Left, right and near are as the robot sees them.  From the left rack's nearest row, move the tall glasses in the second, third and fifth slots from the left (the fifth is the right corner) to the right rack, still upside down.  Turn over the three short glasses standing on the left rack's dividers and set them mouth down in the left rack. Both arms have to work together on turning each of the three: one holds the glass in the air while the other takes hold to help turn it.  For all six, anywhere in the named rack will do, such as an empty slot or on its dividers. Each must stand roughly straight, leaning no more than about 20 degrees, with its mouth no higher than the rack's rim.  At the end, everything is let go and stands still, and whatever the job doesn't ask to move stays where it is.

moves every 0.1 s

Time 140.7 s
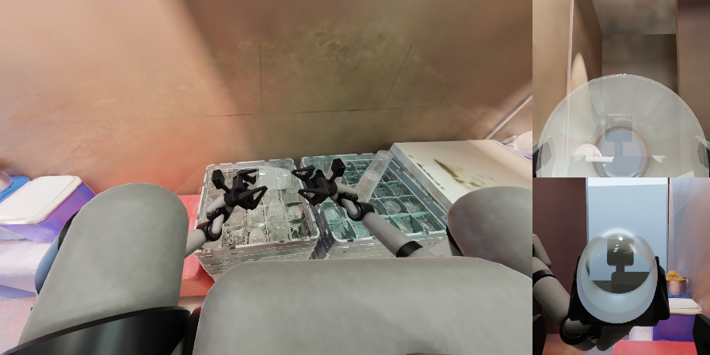C545 R520597341409460488487500599081e593594263 L497589337579440509511499401074e424583262

L497497503
R502498503 L497498503
R501498503 L497498503
R501499502 L498498502
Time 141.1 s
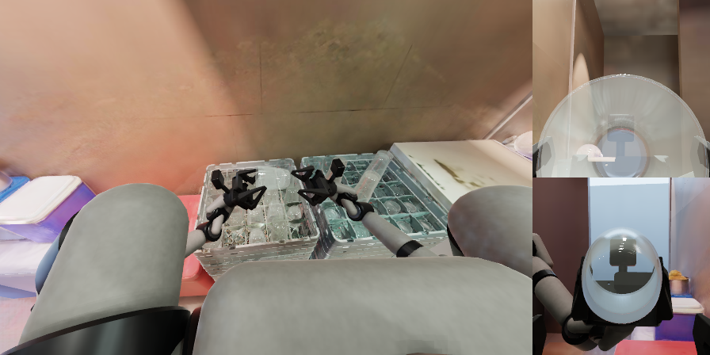C545 R520597341409461488487500599081e593594263 L496589338579439510512498401074e424584262

L499498501
L499498501
L500498501
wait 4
R490496499
R481492498
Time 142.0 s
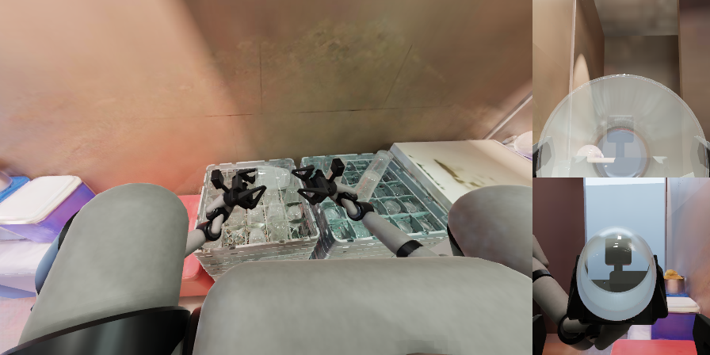C545 R519596342409461490489500599081e593594263 L496589338579439510512499401074e424583262

R477491496
R479492495
R484494497
R487496497
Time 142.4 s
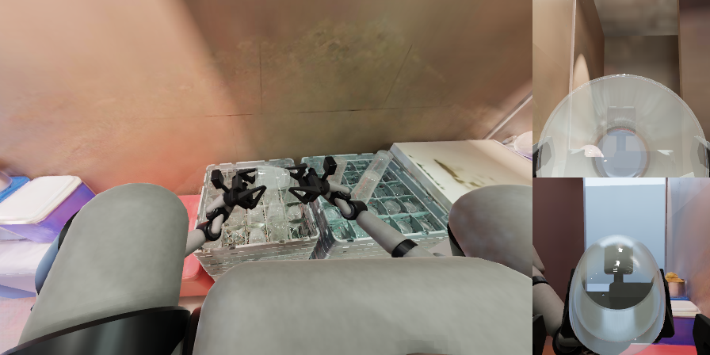C545 R513594341409461490489500599081e592594264 L496589338579439510512499401074e424583262

R488496497
R489496497
R489496497
R490497498
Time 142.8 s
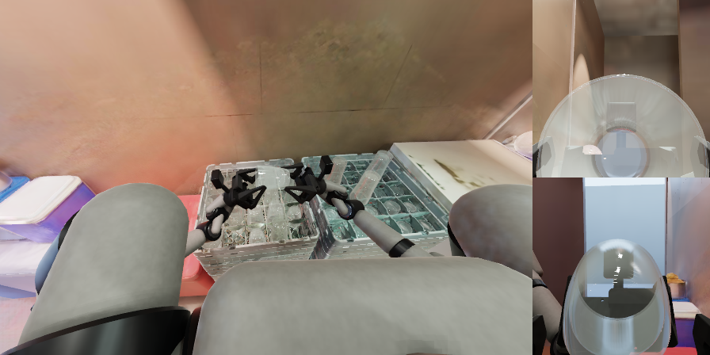C545 R510593340409461490489500599081e591595264 L496589338579439510512499401074e424583262

R490497497
R491497497
R493498498500499499460
R495499498499499499460
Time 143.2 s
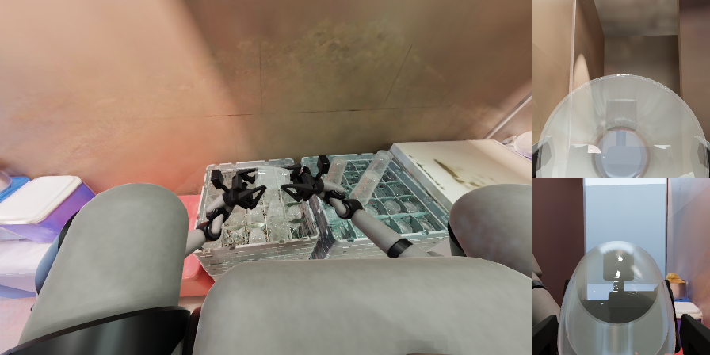C545 R508592340409461490489500599062e591595264 L496589338579439510512499401074e424583262

R497498498500500500460
R497499498500500500460
R497499498499500500460
R497498498499499500460
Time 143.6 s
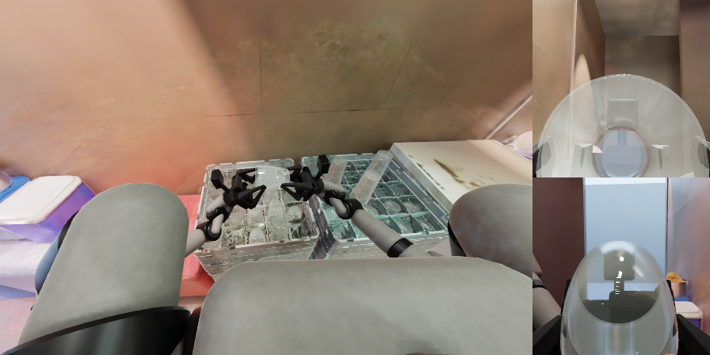C545 R508592340408461490489500599058e591595264 L496589338579439511512498401074e424583262

R497499499
R497499498
R497499498
R497499498
R497499498
R497499499
R497499499
R497499498
R497499498 L500500500500500500517
R497499498 L500500500500500500517
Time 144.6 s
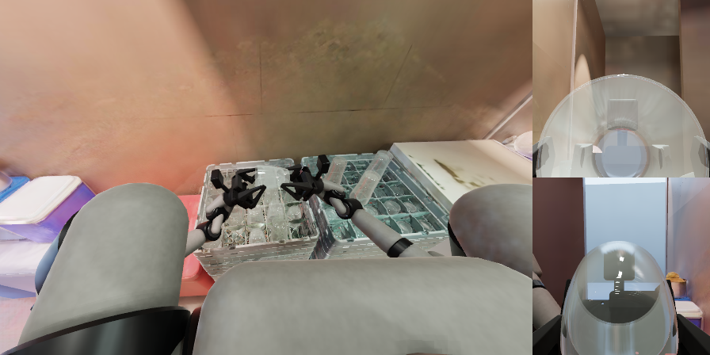C545 R507592340408461489488501599058e591595264 L496589338579439511512498401081e424583262

R498499498 L500499500500500500515
R501497501
R502497501
R501498500
R501498500
R513500502 L489500498
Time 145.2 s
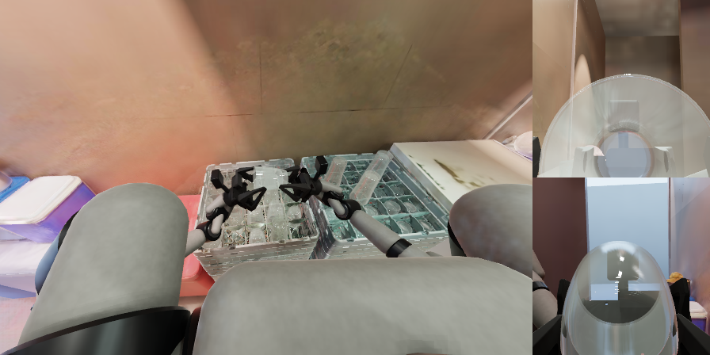C545 R507592339409461489488501599058e591595264 L496589338579439510512499401089e423583262

R524502503501501499490 L477501497
R524506501501500493490 L465504498499499503500
R518510498501500487490 L463507498497498506500
R510507497501499489490 L475504498498498504500
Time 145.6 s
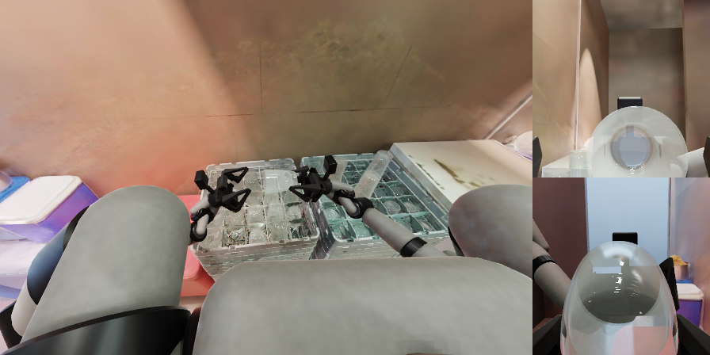C545 R514595339405470489488500599058e596591263 L484590338581443513514499401089e418578260

R507502501502500490490 L475505499498497507500
R504504500501500488490 L470506500496496510500
R505505499501500487490 L464508502495495512500
R507506500501501486490 L463507504496495512500e485477490
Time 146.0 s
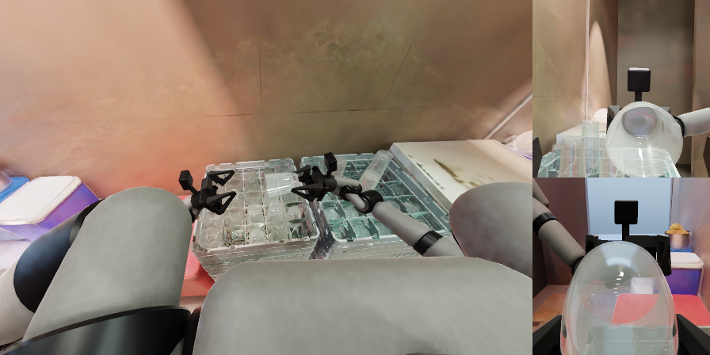C545 R515596339402483488487500599058e601586264 L474593337587453517518497402089e413571258

R506506500502501486490 L464508503495494511500e487478491
R506505500502500487490 L466510502494494511500
R507505500502500487490 L466511500494495511500
R507506500502501486490 L463509502495494512500
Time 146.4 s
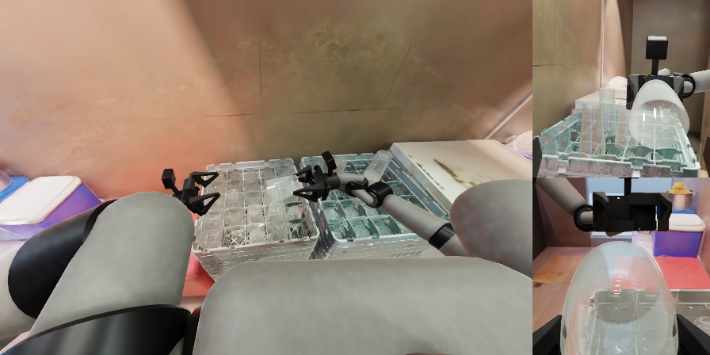C545 R517599338401504488488500599058e606579265 L459596338592470526525495403089e409562255

R507505500501501487490 L462509503495494512500
R506505500501500487490 L462508504496494512500
R506506499502500486490 L462508504495494512500
R506505499502500487490 L463507504495494512500
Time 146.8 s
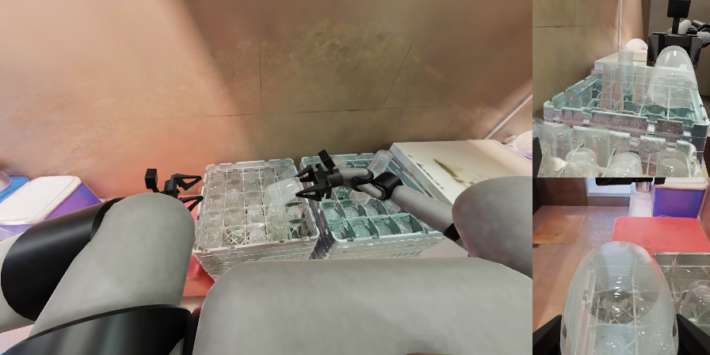C545 R519602338403522488488500599058e610573266 L445600338593487533533494406089e406554255

R506506498501500487490 L462506504496494512500
R506507499501500486490 L461507504496493512500
R506505499502500487490 L463507504496494512500
R506505499502500487490 L464507503495494512500
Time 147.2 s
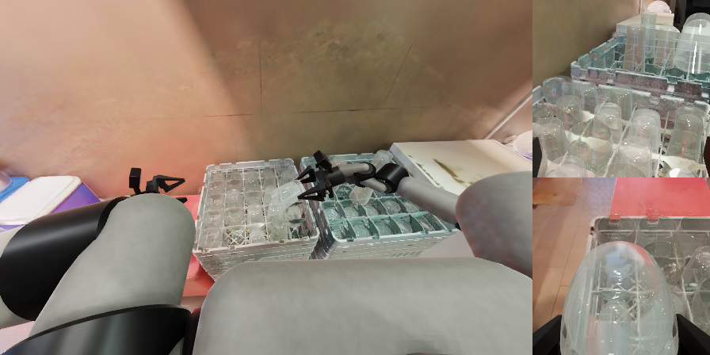C545 R521604337409540488487500599058e613566267 L431604339591503541541495409089e405548254

R506506498501500487490 L463508503495494512500
R506506499501501487490 L463507502496495512500
R506505500502501487490 L463506503496495512500
R506506499502500486490 L463507503495494513500
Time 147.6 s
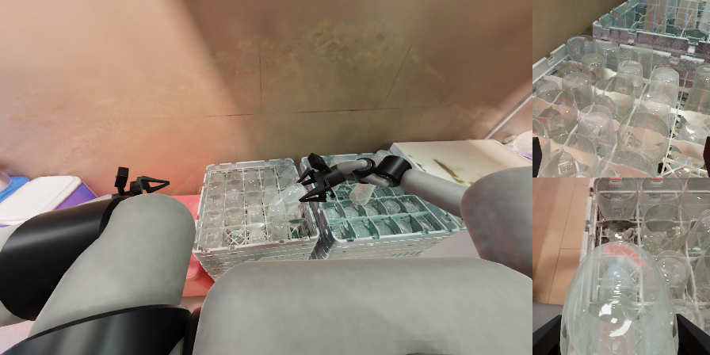C545 R523607336418556489488500599058e614561268 L417608340587520546547497412089e405545255

R506505499502500487490 L465506503496495512500
R507505499502500486490 L469504502497496510500
R509507499502500483490 L472504502497496509500
R509507499502500481490 L484503501498497506500
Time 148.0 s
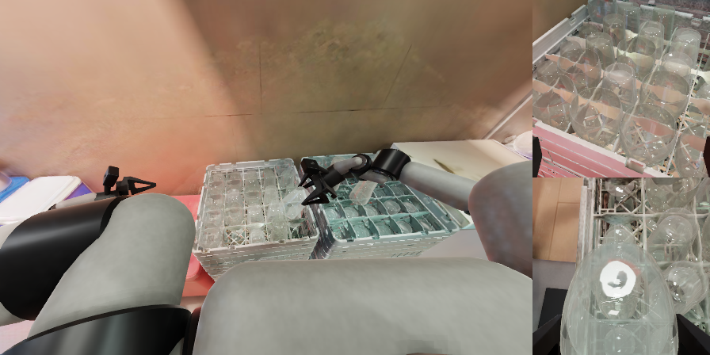C545 R526611336432573491488501599058e614557270 L406610340581533549552499415089e405544255

R508506499503500481490 L493499501
R507505498503499481490e495483513 L498499500
R506505497502499482490e494483515 L498499500
R508505500502499481490 L498499501
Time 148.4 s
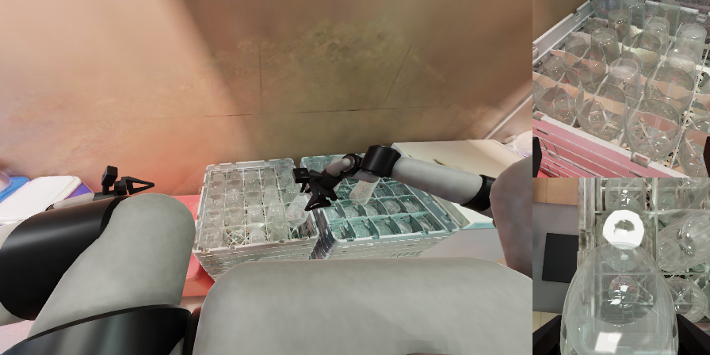C545 R529616334455589494488501599058e612553275 L405610340580534550553500415089e405544255

R508506502503499481490 L498498501
R503518499502499486490 L499498500
R503529500501500490490 L499498500
R505528500500501493490e492503509
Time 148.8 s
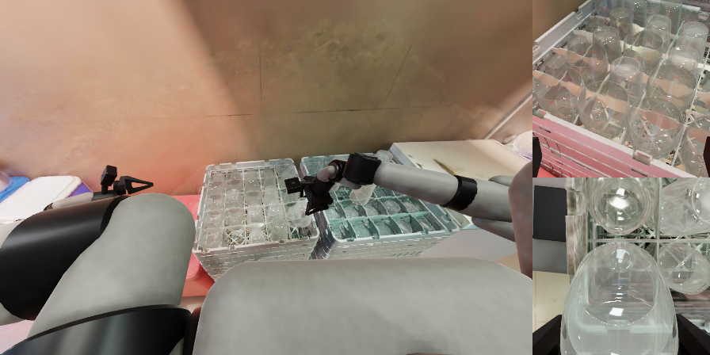C545 R531625333472596496487501599058e608554279 L405610340579535550553500415089e405544255

R502524500500500497490e494502505
R501520504
R500519503
R501519500
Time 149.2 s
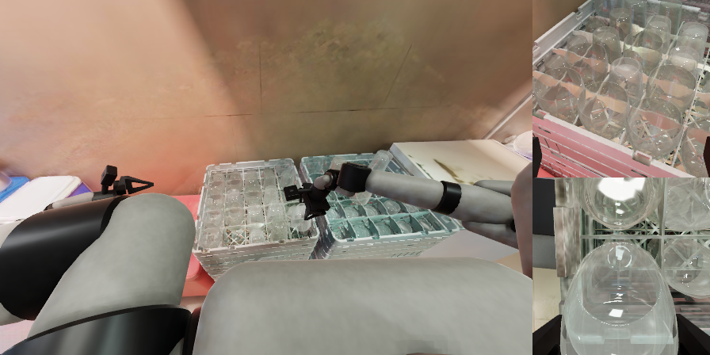C545 R531632334474596496487500599058e606557281 L405610341579535550553500415089e405544255

R501515499
R500511500
R500510500
R500509500
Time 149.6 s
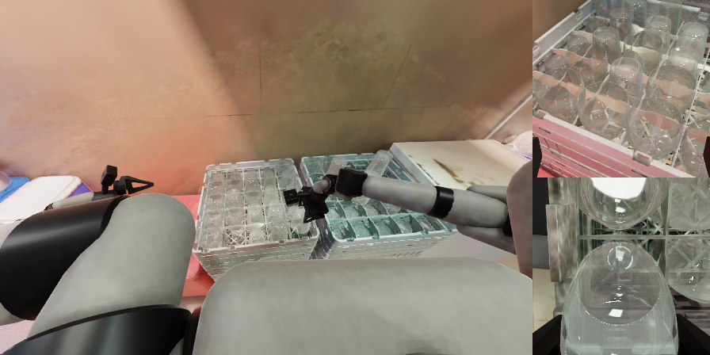C545 R531637334474596496487500599058e605559281 L405610341579535550553500415089e405544255

R500509499
R501509499
R501509500
R500507500
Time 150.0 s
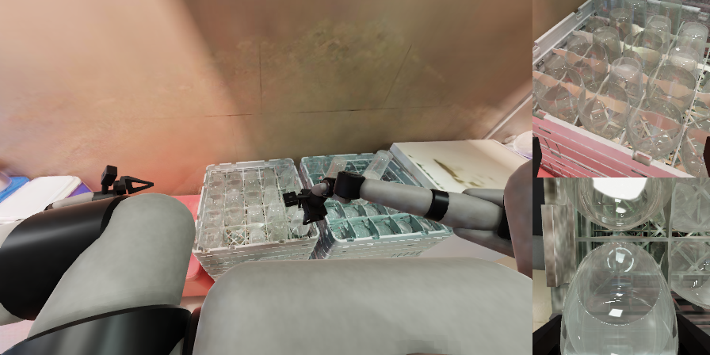C545 R531640334474596496487500599058e605561280 L405610341579535550553500415089e405544255

R501504499
hold
R502502500
R502501500
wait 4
R503507501
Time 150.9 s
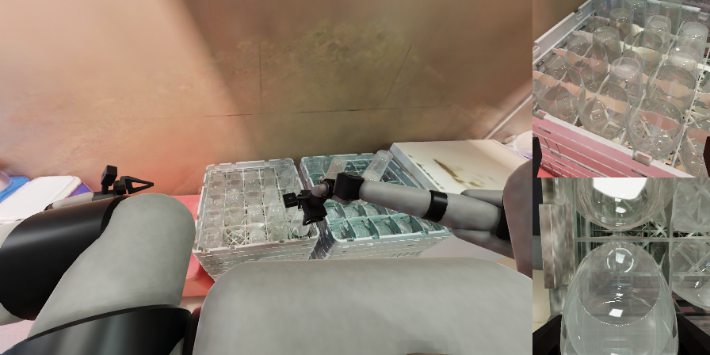C545 R531641334474596497487500599058e605561280 L405610341579535550553500415089e405544255

R504514503
R504523502
R499525500
R496526499
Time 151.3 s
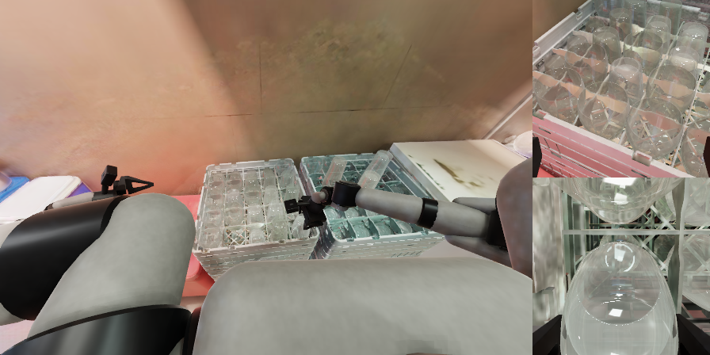C545 R533651334475597496487500599058e603565280 L405610341579535550553500415089e405544255

R497526500
R497516500
R497512501
R497511503
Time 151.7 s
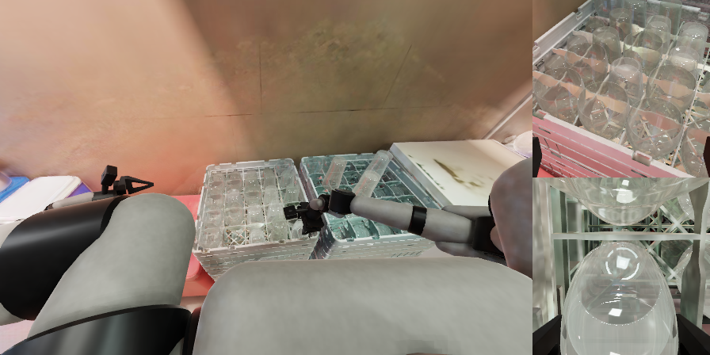C545 R533659334474597496487501599058e601570279 L405610341579535550553500415089e405544255

R497512503
R499510502
R498506503
R498504504
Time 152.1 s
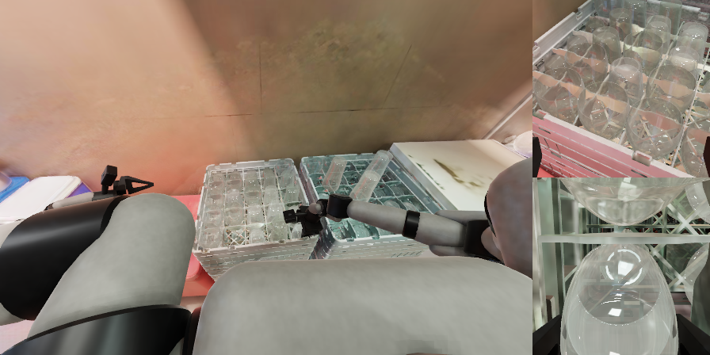C545 R533664333475597495487501599058e599573279 L405610341579535550553500415089e405544255

R498504504
R498504503
R499505503
R499505503
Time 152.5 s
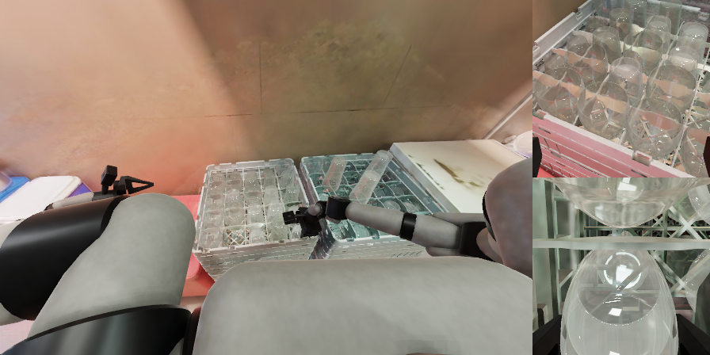C545 R533667334474597496487501599058e598574279 L405610340579535550553500415089e405544255

R498501504
R498499502
R498498502
R499497502
R499497502
R499498502
R500498502
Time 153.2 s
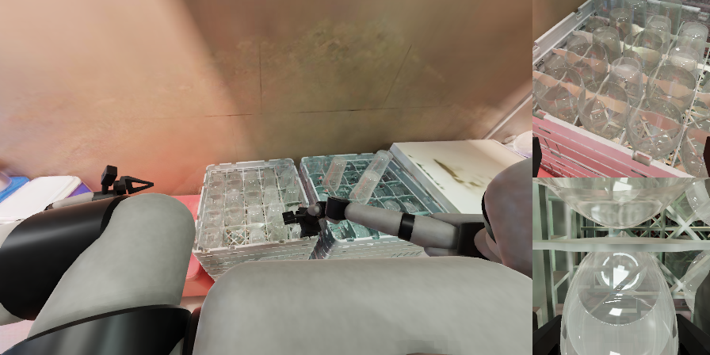C545 R532667334474597496487501599058e598575279 L405610341579535550553500415089e405544255

R499498502
R500498501
hold
hold
hold
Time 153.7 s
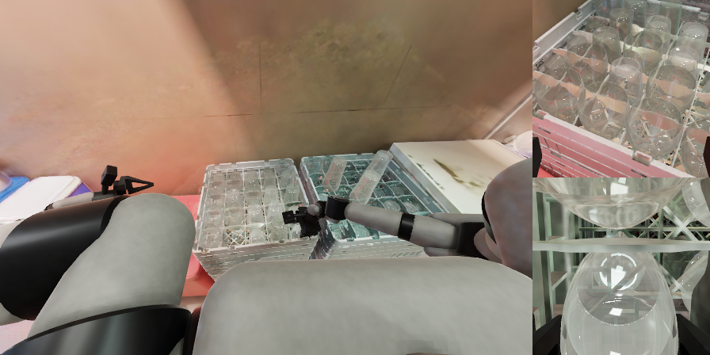C545 R532667334474597496487500599058e598575279 L405610340579535550553500415089e405544255

R500499500500500500514
R500499500500500500508
R500499500500500500506
hold
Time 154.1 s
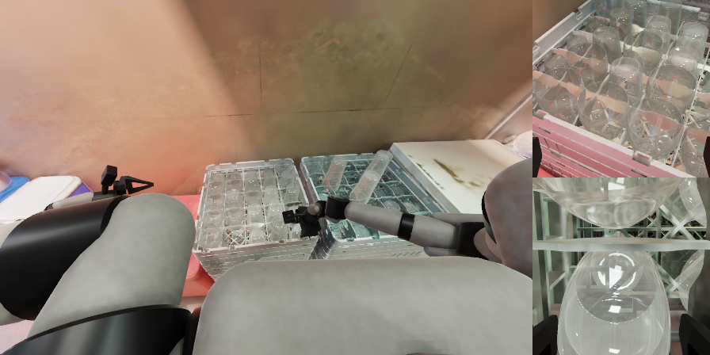C545 R532667335474597497487500599065e598575279 L405610340579535550553500415089e405544255

hold
hold
R500487499
R500474499
R501459501
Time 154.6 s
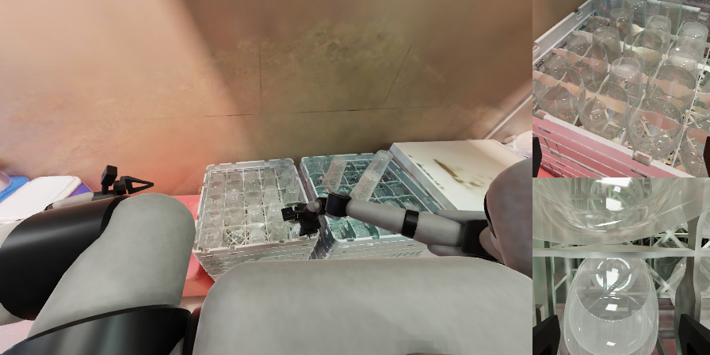C545 R531660335473596498487499599065e600572280 L405610340579535550553500415089e405544255

R505455499
R506452499
R506452498499501500500
R511453498498502505526
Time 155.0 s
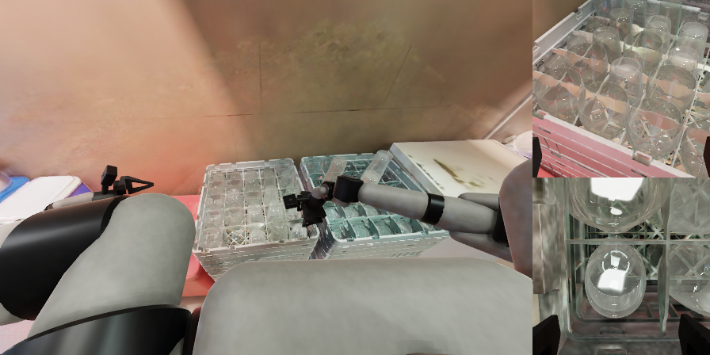C545 R530641335470595497487499599070e606561279 L405610340579535550553500415089e405544255

R516454498498503510526
R525463499499505513514
R527473496499506515500
R527480493498506517500
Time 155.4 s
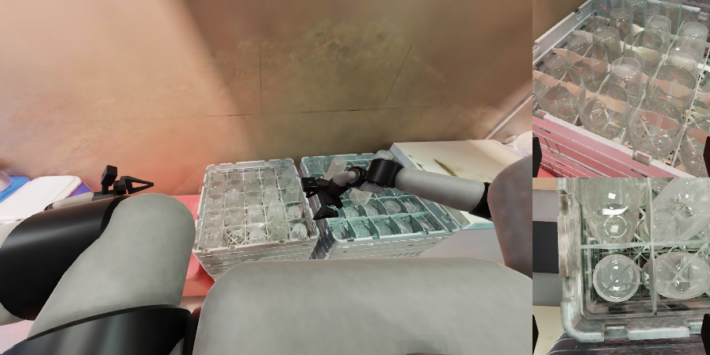C545 R537625335450587498493498600090e614550271 L405610340579535550553500415089e405544255

R526479494498505517500
R526477497498506516500
R526478498498506516500
R523483499499505512500
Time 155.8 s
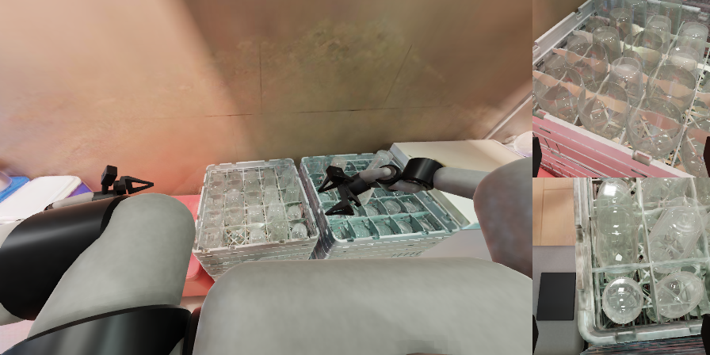C545 R545615334430571499499500600090e619539264 L405610340579535550553500415089e405544255

R518488499499504509500
R509493499500503505500
R506498500
R502500500
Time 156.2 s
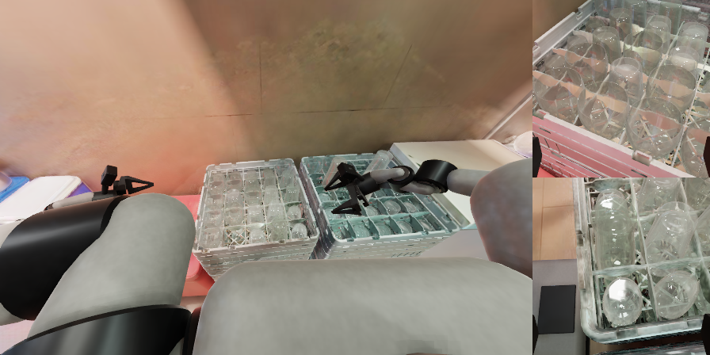C545 R548613333426567501501500600090e619535262 L405610340579535550553500415089e405544255

hold
hold
hold
hold
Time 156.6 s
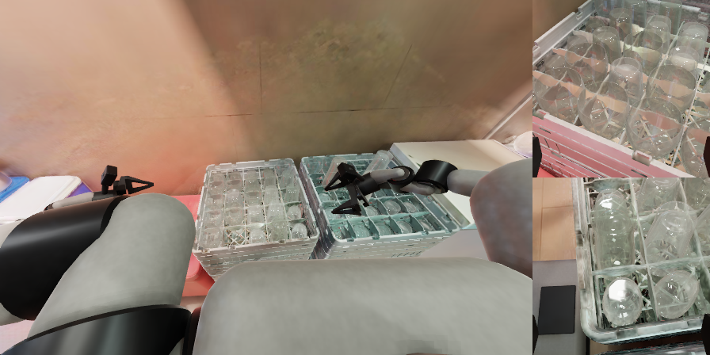C545 R548613333426567501502500600090e619535262 L405610340579535550553500415089e405544255

hold
hold
hold
hold
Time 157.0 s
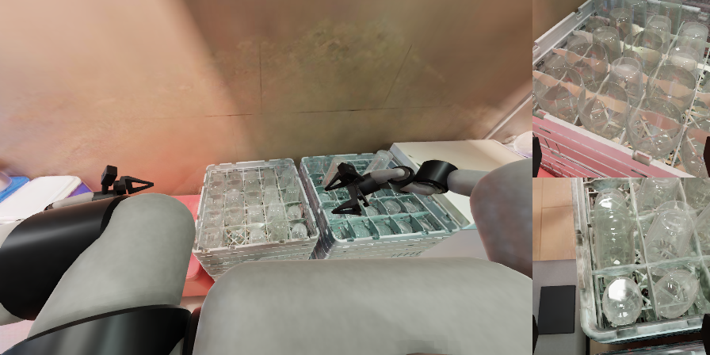C545 R549613334426567502502500600090e619535262 L405610340579535550553500415089e405544255

hold
hold
hold
hold
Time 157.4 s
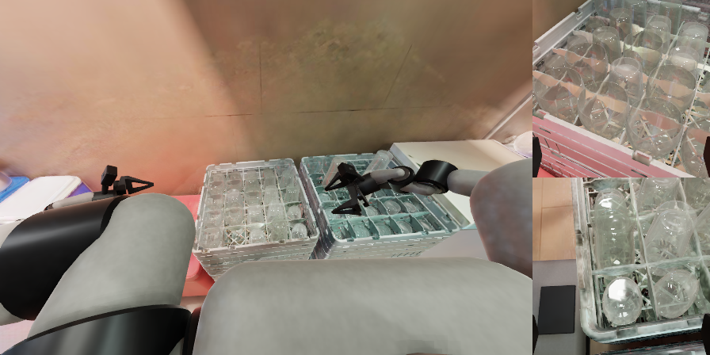C545 R549613334426567502502500600090e619535262 L405610340579535550553500415089e405544255

done
